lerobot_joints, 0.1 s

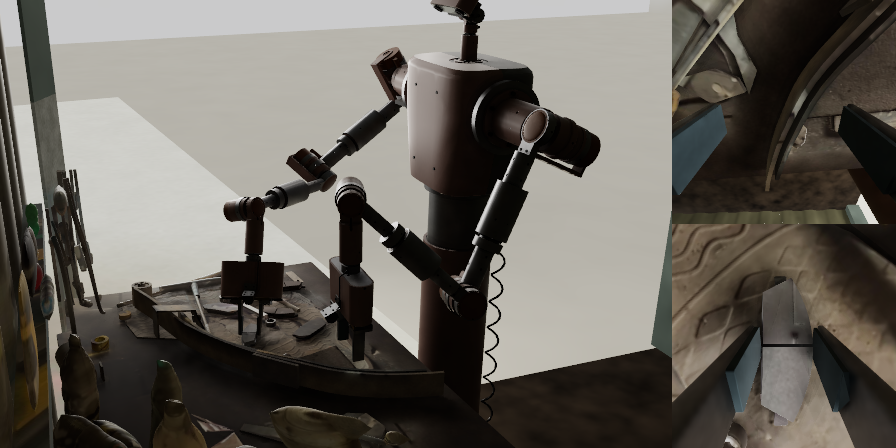R joints 150 -103 -131 -36 45 67 -36, 574 66 21, 20 45 -87, 91 -40 0, 35. L joints -115 -86 104 -109 -14 133 -19, 453 400 132, -1 -1 -100, -3 -100 1, 78. Camera 956 1670 880, -33 -88 -34, -94 35 0
{"right_j1.pos": 150.0, "right_j2.pos": -103.0, "right_j3.pos": -130.5, "right_j4.pos": -35.5, "right_j5.pos": 45.5, "right_j6.pos": 66.8, "right_j7.pos": -36.3, "right_grip.pos": 45, "left_j1.pos": -115.3, "left_j2.pos": -86.0, "left_j3.pos": 103.6, "left_j4.pos": -109.4, "left_j5.pos": -13.8, "left_j6.pos": 133.1, "left_j7.pos": -19.0, "left_grip.pos": 100}

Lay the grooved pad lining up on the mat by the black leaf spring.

{"right_j1.pos": 150.0, "right_j2.pos": -103.0, "right_j3.pos": -130.6, "right_j4.pos": -35.7, "right_j5.pos": 45.5, "right_j6.pos": 66.8, "right_j7.pos": -36.2, "right_grip.pos": 65, "left_j1.pos": -115.3, "left_j2.pos": -86.0, "left_j3.pos": 103.6, "left_j4.pos": -109.4, "left_j5.pos": -13.8, "left_j6.pos": 133.1, "left_j7.pos": -19.0, "left_grip.pos": 100}
